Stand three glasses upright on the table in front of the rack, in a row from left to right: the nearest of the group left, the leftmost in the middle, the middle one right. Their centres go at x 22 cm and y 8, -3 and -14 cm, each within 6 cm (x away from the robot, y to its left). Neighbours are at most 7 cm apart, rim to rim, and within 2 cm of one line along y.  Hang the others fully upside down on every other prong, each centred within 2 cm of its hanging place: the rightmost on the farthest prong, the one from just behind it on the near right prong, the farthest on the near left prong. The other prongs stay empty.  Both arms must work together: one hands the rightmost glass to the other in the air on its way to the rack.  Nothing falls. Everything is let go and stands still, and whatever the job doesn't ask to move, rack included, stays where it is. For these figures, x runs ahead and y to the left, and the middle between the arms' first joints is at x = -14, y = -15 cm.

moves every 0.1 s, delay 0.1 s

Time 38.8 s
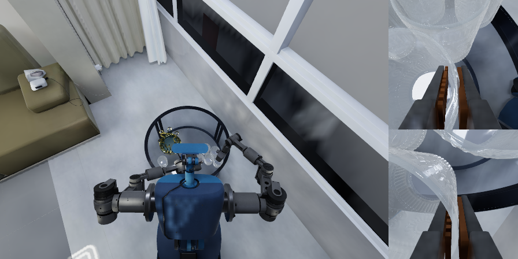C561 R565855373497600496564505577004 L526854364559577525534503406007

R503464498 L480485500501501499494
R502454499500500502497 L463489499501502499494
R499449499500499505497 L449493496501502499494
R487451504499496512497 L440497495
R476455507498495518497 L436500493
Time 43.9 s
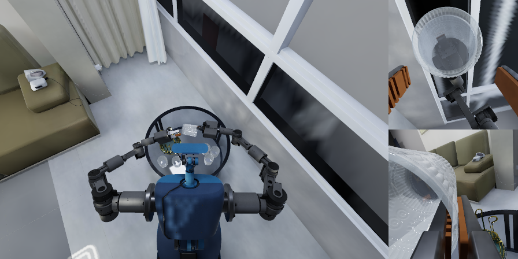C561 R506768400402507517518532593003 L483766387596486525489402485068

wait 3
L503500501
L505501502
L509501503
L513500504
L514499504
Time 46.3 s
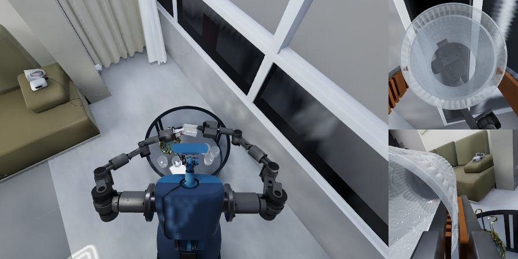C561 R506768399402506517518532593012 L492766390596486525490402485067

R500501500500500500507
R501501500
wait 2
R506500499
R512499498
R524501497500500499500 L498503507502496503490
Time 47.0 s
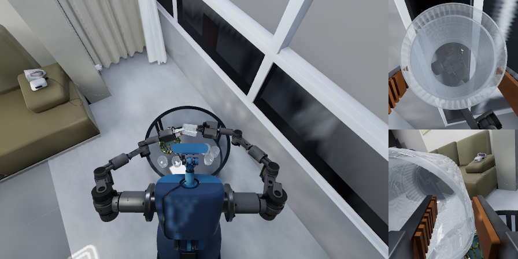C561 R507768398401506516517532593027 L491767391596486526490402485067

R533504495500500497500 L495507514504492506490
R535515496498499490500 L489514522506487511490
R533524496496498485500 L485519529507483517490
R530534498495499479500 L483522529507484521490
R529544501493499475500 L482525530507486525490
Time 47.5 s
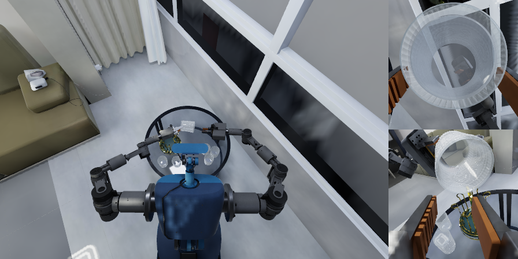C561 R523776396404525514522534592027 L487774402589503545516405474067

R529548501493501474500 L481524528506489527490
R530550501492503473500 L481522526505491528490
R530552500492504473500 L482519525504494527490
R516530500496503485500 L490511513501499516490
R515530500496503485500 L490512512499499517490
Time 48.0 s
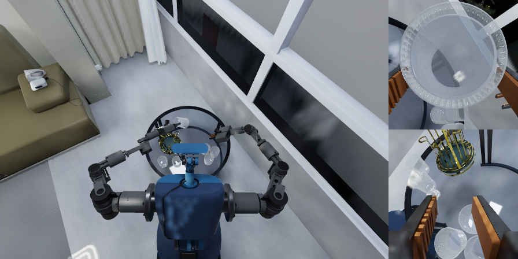C561 R539801396426567510542533585027 L476786416570537561564428471067

R527550500493507476500 L482518520500499527490
R530557500493509474500 L481520521498500530490
R529558499494510475500 L481519519496501529490
R527557497495510476500 L481517518494502528490
R523547497497509480500 L480514514491501526490
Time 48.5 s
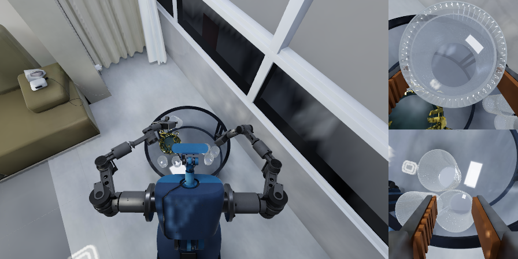C561 R554828397463593510567519572027 L466796426542569558591468472067

R519538497499508483500 L481511510490500523490
R511523497500505490500 L487510504491500517490
R504511498500502495500 L491512500492500512490
R503505499 L494511499495501507490
L498509498498501503490
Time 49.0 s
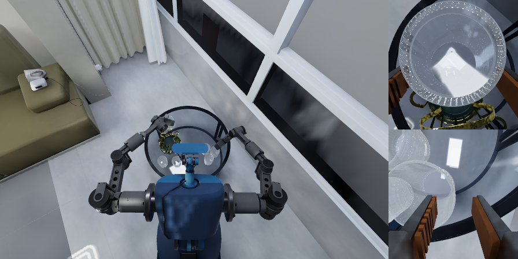C561 R561842396485598511577504564027 L457803429516588545596497473067

L499505499
hold
hold
hold
R500505500 L499501498499501501490
R499510500 L498503496499502501490
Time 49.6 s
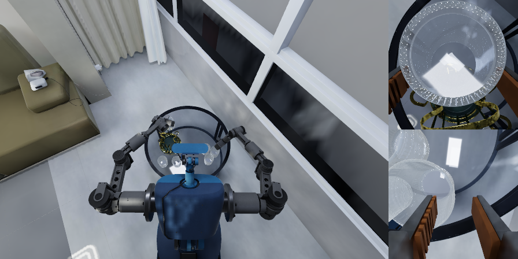C561 R561843395486598511577504564027 L457805429514589544596498473067

R498517499 L497508495499503501490
R498523498 L495513494498505502490
R498522498 L497520495498504501490
R498520499 L498525497
R498513499 L499529499
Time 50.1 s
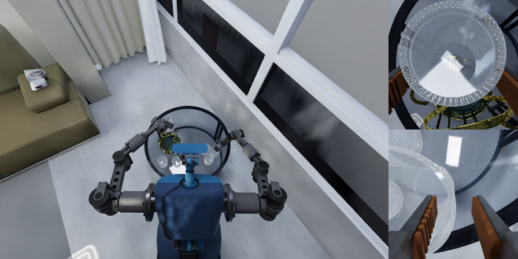C561 R561853395486598511577504564027 L455812427515590541594500467067

R499506499 L500531500
R500502500500500500473 L501529499
R499500500500500500473 L501526499
L501519499
L501514499
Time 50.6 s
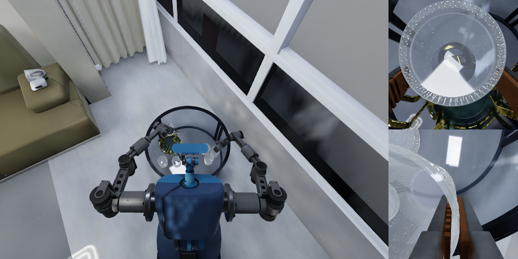C561 R560856395486598510577504564004 L455827426515590541594499467067

L500510500
L501507500
L500503500
hold
L500500500500501501514
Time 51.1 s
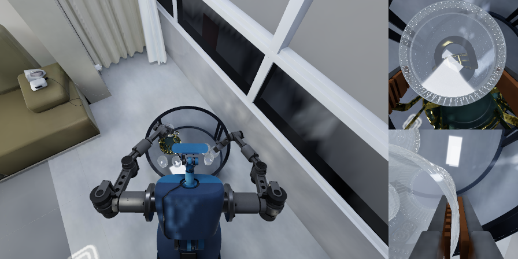C561 R560856395486598510577504564004 L455831426515590541594499467067

hold
hold
hold
hold
hold
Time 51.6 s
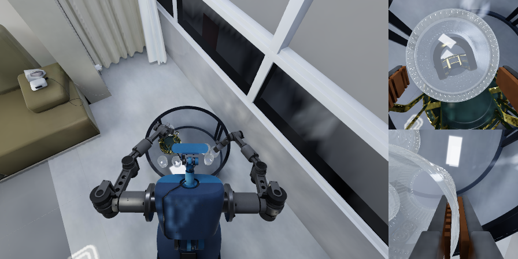C561 R560856395486598510577504564004 L455831426515590541594500466070

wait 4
R501496500 L500497499
R501491500 L500494499
R503477502 L498486498500500499500
R506464503 L498478496
R504454503500498502497 L499476496503499495500
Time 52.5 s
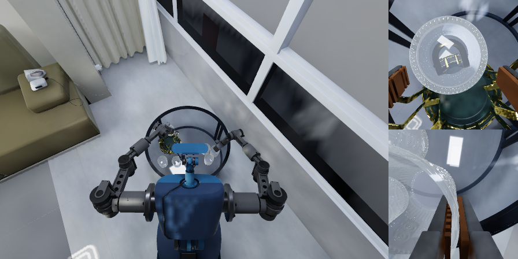C561 R560849394485598510577505564004 L456826425516590541594499466070

R502449503500497504497 L502476496506498491500
R490451502500493511497 L505478494508498486500
R479454501500489517497 L510479491509498480500
R471457502502488522497 L510478487508497476500
R464458503504487526497 L511474484508496473500
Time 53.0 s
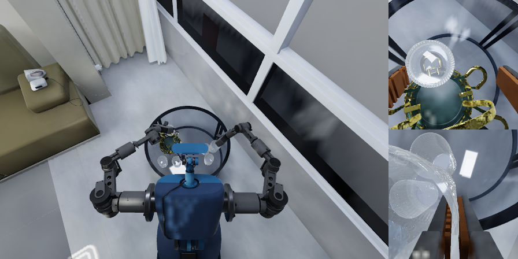C561 R553823395464593507564519575004 L460813421537576552592477469070

R463458503506488527497 L512471481506496471500
R464458503508489527497 L512471478503496470500
R465458503509491527497 L510470478501497470500
R464458503510493528497 L511469477500500470500
R464458503511495528497 L511468475497502470500
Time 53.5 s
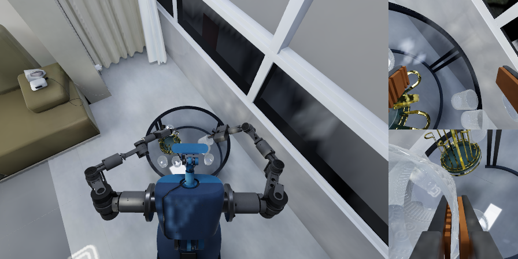C561 R533799397422562506530530591004 L468796410568541560566431472070

R464457502512497527497 L511467474496503471500
R465457502512499526497 L510465474495507471500
R465456502511500527497 L510466472494510473500
R468459502510503525497 L511467471494513476500
R470462502509505523497 L512467471494515477500
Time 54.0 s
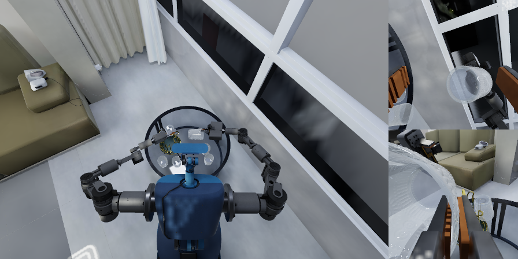C561 R514776399402513513515516598004 L474777395588502548515404477070

R479473502506504516496 L515475479495513484500
R486483501503503510497 L519481487496510490500
R493491501501501505497 L517488495499505495500
R498498500 L514495501
L508498501
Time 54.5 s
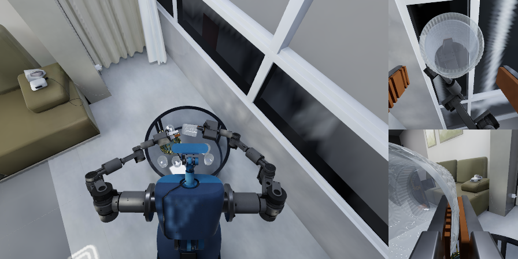C561 R506765400402491518517511598004 L482766387594485532490402484070

L502499500
hold
hold
L502500501
L505500502
L509500503
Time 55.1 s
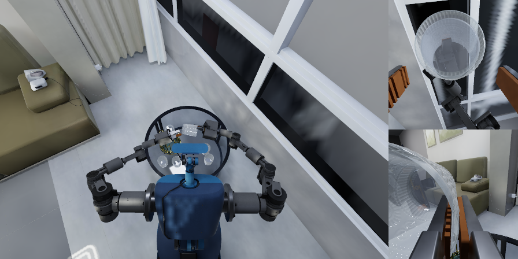C561 R506765400402491518517511598004 L484766387594485532489402484070

L512499504
L513499505
L513499505
L510498503
L507498502
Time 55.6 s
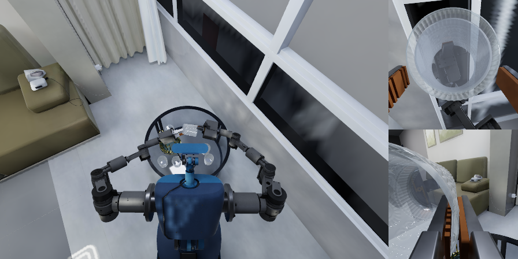C561 R506765400402491518517511598004 L490766390594485532489402484070

L504500501
hold
L500500500499501500483
L500500500499501500482
L500500500500500500485
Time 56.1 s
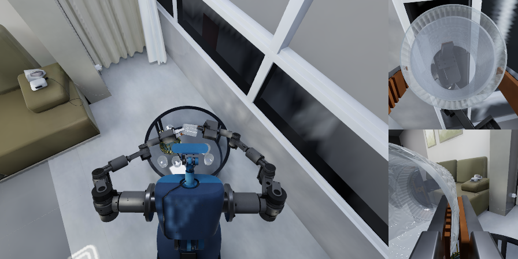C561 R506765400402491518517512598004 L492766390594485531490402485068

L500500500500500499485
L500500500500500500485
hold
hold
hold
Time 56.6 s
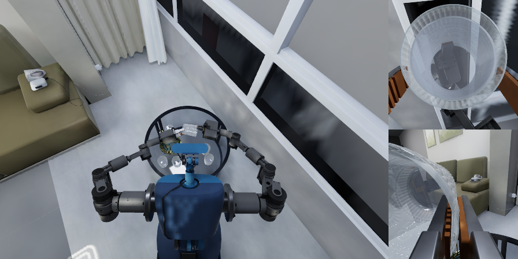C561 R506765400402491518517512598004 L492766390594485531490402484068

hold
R500500500500501500524
R500500500500501501524
R500500500500500500506
hold
hold
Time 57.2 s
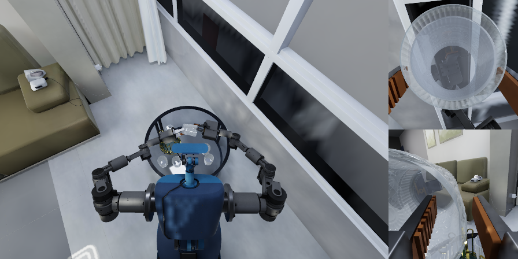C561 R506765400402490518517512598027 L492766390594486532490402485068

hold
R506501499
R512501498 L500500501
R522504497499500499500 L498504503501497503490
R530507495498499498500 L497508505502494507490
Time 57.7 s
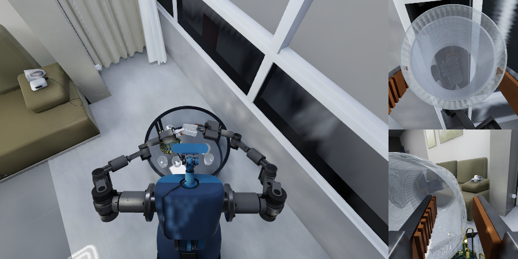C561 R509765399402490518517512598027 L492766391594486533491402484068

R527515495494497494500 L494515507503491514490
R522521495490496490500 L491521508504490519490
R516526497486496486500 L489524508505491523490
R511529498483497484500 L488525506506493526490
R509530499483499483500 L487524505505496528490
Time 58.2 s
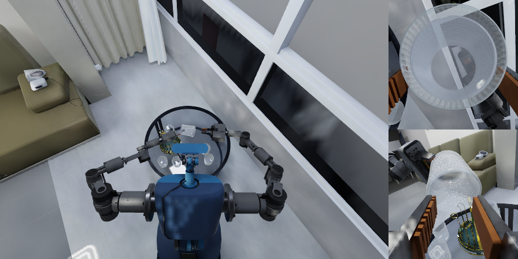C561 R521776396401510512515529594027 L488777394587514547528407476068

R508531499483500482500 L487524504505498529490
R509531499483501481500 L487523503505502529490
R509530499483503481500 L487522502503503529490
R509530500484505481500 L487520501503505529490
R509530499485506481500 L487520501503507529490
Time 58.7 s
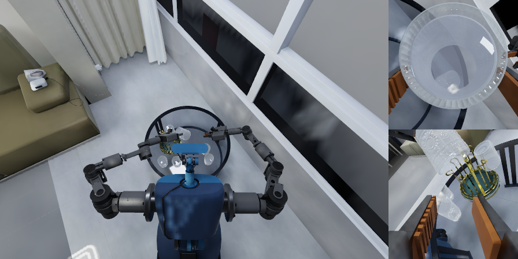C561 R527793396412547505533553578027 L480790396568554550573440467068

R509530499486508480500 L487519500501508529490
R510531499486510480500 L485518500499509529490
R510530499488511481500 L489517498498509523490
R510530499490512480500 L491517497498508519490
R510529499491514481500 L494514498498505512490
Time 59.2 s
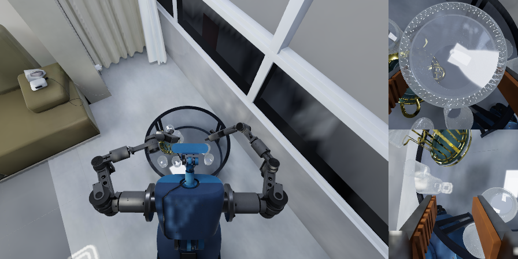C561 R532810395436577503567553552027 L472801395540582541586482453067

R509529500492515481500 L498511498499502505490
R510530500494516482500 L499506499
R510529499496517482500
R510528499498518483500
R509528499500518484500
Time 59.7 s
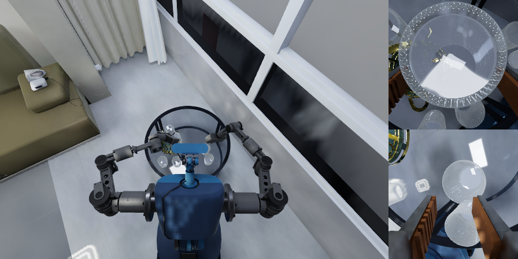C561 R539826395468595508594530518027 L471805394534586538586488450067

R510527499501519485500
R509526498503519487500
R506520498503514490500
R504514499503510493500
R502507500502506497500
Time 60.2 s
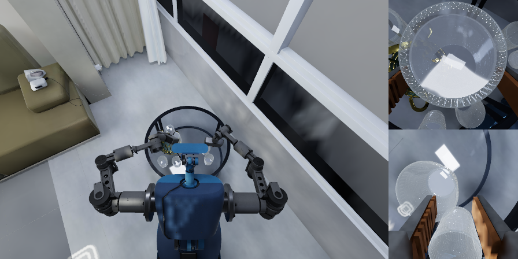C561 R543839394496599517599507486027 L471805395534586539586488450067

R501502500
hold
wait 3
R499505500 L500502501
R499510500 L500505502500501501490
R498518499 L501512502
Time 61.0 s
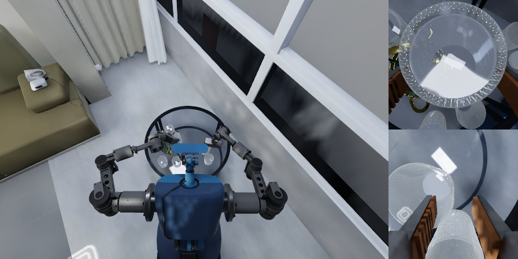C561 R544842394498598517598505482027 L471805395534586539586489450067

R498525498 L501518501499501500490
R498525497 L501524501
R499522498 L500528501
R499514499 L500531499
R499507499 L501532499
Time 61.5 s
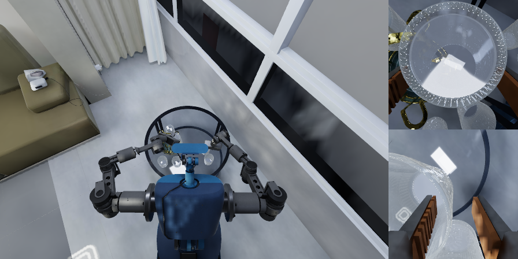C561 R544854394498598518598505482027 L471817396534586538585489449067

R499502500500500499473 L501529499500501500490
R500501500500500499473 L500526499
R499500500 L500521500
L501516499
L501511499
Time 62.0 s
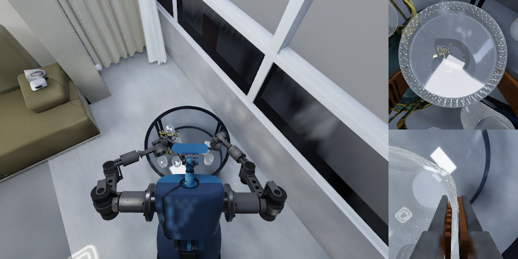C561 R543855394499598518598504482004 L472831396534586537585489448067

L500507500
L500504500
hold
L500500500500500500514
hold
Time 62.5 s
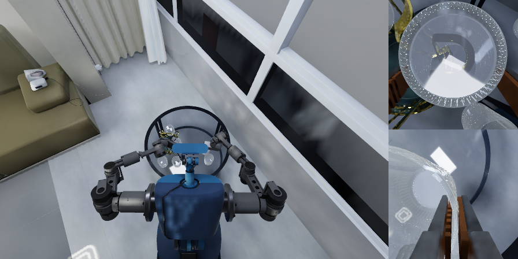C561 R543855394499598518598504482004 L472833396534586538585489448068

hold
hold
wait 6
R500495500 L499497499
R499491500 L498493498
R498480501500501503497 L497482497501499498500
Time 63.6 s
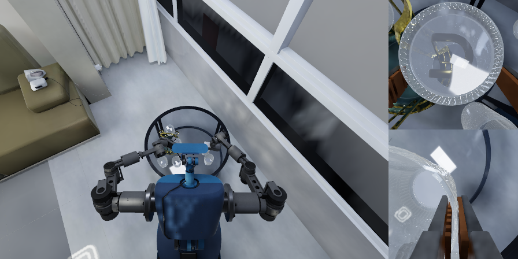C561 R542854393499599517598504483004 L472833396535586538584489448070

R497471502500502506497 L496473496501498496500
R495464502499503514497 L497470497502495490500
R491460500498504521497 L500469499502491483500
R490457499498507525497 L502470500502490477500
R486454496497509528497 L504470499502490473500
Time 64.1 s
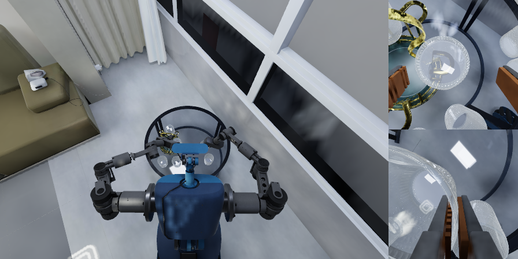C561 R537836392474595515593529477004 L472817394548576544585472456070

R486453495496511528497 L504470498500491473500
R484453495495513528497 L504470498499492472500
R483454494494513528497 L504468498497494471500
R482454494493514527497 L503467497497496472500
R480455494491514526497 L502465496495497472500
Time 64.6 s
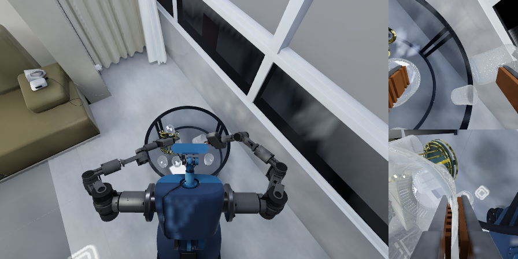C561 R527809389432571519558568456004 L475799393574543552563428470070

R478455494489513526497 L503464494495500472500
R476455494487513525497 L502463494494504472500
R475456494486513524497 L502463492496508473500
R473457493484513523497 L503463491496511476500
R472457492483512523497 L504463490495513478500
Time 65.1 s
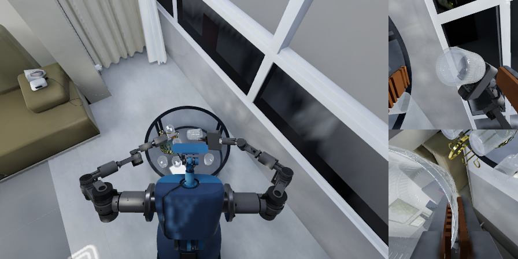C561 R514784386411538527509570429004 L476779390590504543514403479070

R476465493485508519497 L509471493496511485500
R480474494485506514497 L515478497497509490500
R488484497491504508497 L516486500499506495500
R494492498496502504497 L515494502
R498497499 L508497501
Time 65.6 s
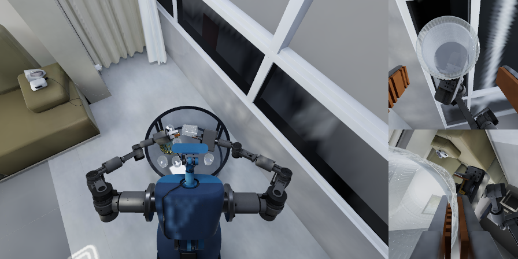C561 R504770383408520532482550416004 L482767387595486528490402484070

L502499500
hold
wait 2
L502500500
L505500501
L510500503
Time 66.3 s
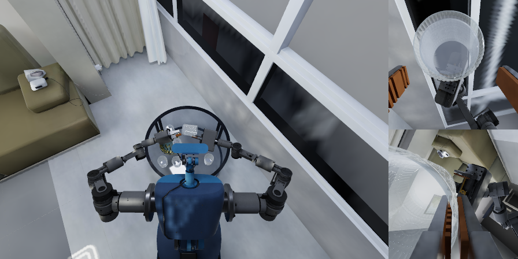C561 R504769383408520533481549415004 L484766387595486528490402484070

L514500504
L514499503
L513499503
L509499502
L506499501
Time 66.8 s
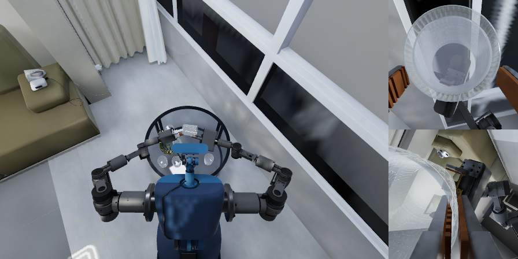C561 R504769383408520533481549415004 L490766389595486528490402484070

L503499501
hold
L501500500500500499482
L500500500500500499482
L500500500500500500486
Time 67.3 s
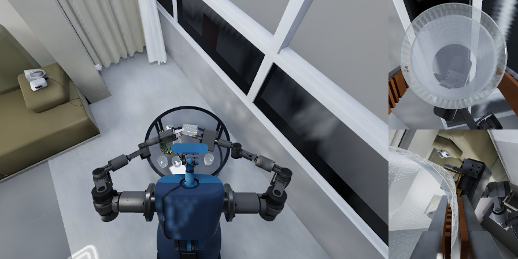C561 R504769383408520533481550416004 L492766390595486528490402484067

L500500500500500500486
L500500500500500500486
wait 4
R500500500500500500524
R500500500500500500524
R500500500501500500507
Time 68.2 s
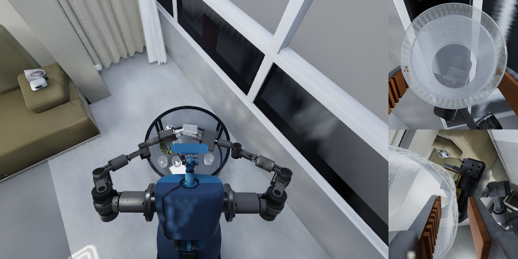C561 R504769383408520533480550415024 L492766390595486528490402484067

hold
hold
hold
R505499499 L500500501
R511498497
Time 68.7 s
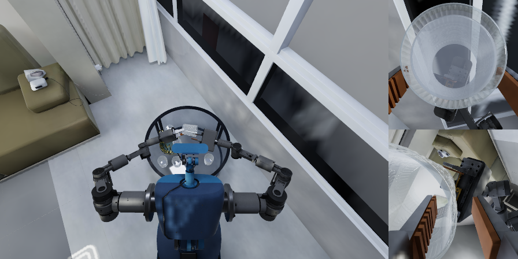C561 R504769383408519533481550416027 L492766390595486528490402484067

R522498493501499499500 L496503502501497503490
R531498490502498498500 L491506505502493506490
R531509491505494493500 L483511508503489512490
R528520490509491488500 L477515508504487517490
R524533490511487483500 L472517508505488522490
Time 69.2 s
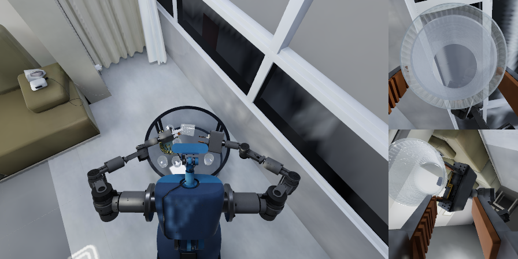C561 R516772377407525527491555417027 L487770392592498540507402479067

R522544491510484478500 L471519507505489525490
R522549492509483476500 L470519506506491527490
R521550492507483475500 L470518504504493528490
R520551492504484474500 L469517504505497530490
R520552492503485474500 L470517502503499530490
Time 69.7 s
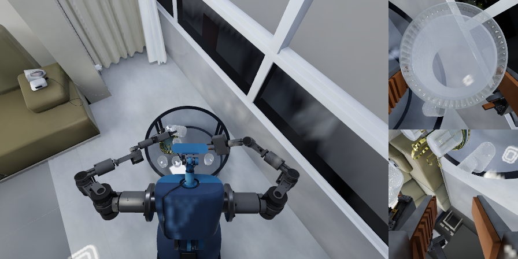C561 R530797373421561507540560431027 L471781395575536556558423473067

R522553492501486473500 L470517501501500529490
R521553492500486472500 L470515502502503530490
R520553492499488472500 L470514501499505529490
R521554491497491472500 L470513499498506529490
R517543492497493477500 L469513498496507529490
